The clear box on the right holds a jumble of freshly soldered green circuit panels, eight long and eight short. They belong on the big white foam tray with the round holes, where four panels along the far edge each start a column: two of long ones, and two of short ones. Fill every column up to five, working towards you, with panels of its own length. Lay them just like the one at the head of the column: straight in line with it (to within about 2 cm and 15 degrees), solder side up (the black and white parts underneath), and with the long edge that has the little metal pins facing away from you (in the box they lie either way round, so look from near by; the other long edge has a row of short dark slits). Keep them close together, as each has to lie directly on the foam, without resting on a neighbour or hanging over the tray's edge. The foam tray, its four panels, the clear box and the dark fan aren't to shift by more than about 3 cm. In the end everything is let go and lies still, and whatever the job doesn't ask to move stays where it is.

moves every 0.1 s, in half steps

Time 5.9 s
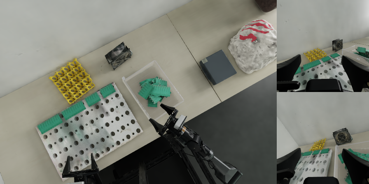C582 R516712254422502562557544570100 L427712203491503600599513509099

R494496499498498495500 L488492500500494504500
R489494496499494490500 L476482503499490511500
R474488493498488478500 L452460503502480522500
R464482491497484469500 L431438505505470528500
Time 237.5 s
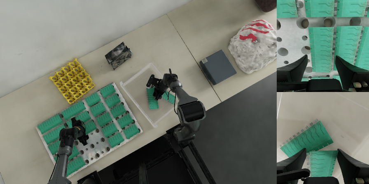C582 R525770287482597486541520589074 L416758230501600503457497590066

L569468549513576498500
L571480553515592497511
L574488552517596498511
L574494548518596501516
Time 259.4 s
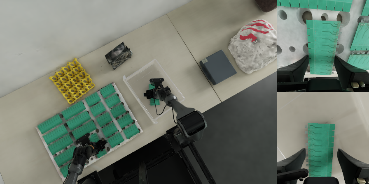C582 R521771284488598513599511507076 L436764204510599495586494551061

L502498501501498498490
L502498501501498498492
L502498501501498498492
L502498501501498498492
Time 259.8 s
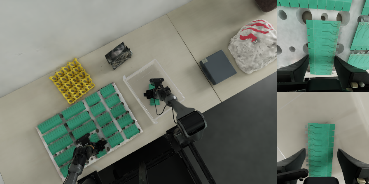C582 R521771284488598513599511507076 L436764203510599495586493550060

L502488501
L502476501501498498460
L497458505500486500490
L491444511499476502490
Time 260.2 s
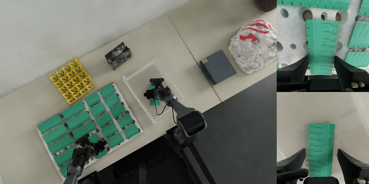C582 R521771284488598513599511507076 L437761203512599495584493553060

L484452521500444504490
L478468527500418504490
L473482528500402504490
L472488530500396504490
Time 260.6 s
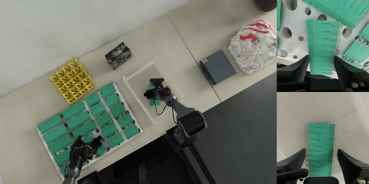C582 R521771284488598513599511507076 L435758205512599497560495580060

L473490533502394505490
L473492533503394504490
L472494535504394502490
L470496534504394500490
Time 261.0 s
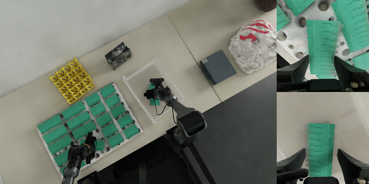C582 R521771284488598513599511507076 L431757208510599503497497600060

L473498533504404500490
L475502529504416500490
L479514525504440502490
L481524522504460502490
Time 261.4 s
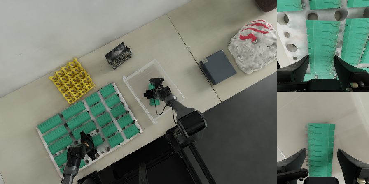C582 R521771284488598513599511507076 L429759211507599508454496589060

L484524516502480501490
L486520513501490503490
L490512510
L492504507
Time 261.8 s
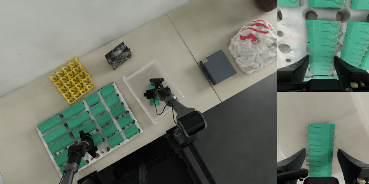C582 R521771284488598513599511507076 L428762213507599508449496586060

L493500505
L494500503
L494500503
L494500503
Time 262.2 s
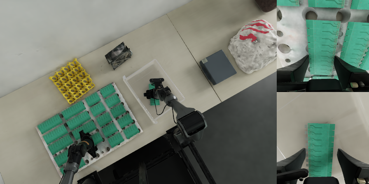C582 R521771284488598513599511507076 L428763213507599509449496586060

L494500503
L495498504
L496498503
L498498504
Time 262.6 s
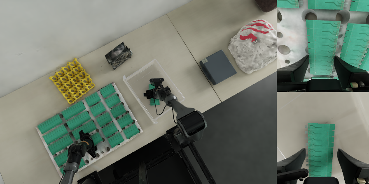C582 R521771284488598513599511507076 L427763213506599508449496586060

L500498504
hold
hold
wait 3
L497504505
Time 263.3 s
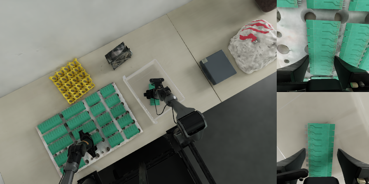C582 R521771284488598513599511507076 L427763213506599509449495586059

L494508511500502500490
L495506509
L499502506
hold
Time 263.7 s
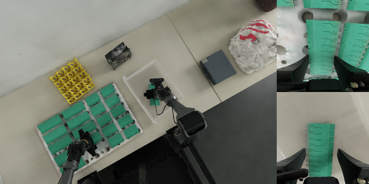C582 R521771284488598513599511507076 L426763214505600508448496586059

hold
R500500500499500497474 L500500500501502498514
R500500500499500497474 L500500500501502498507
R500500500501500498487
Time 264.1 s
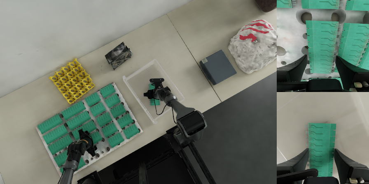C582 R521771284489599512599511506060 L426763214505599509450495586067

R499500502501498498492
R499500502501498498492
R499500502500498500492
hold
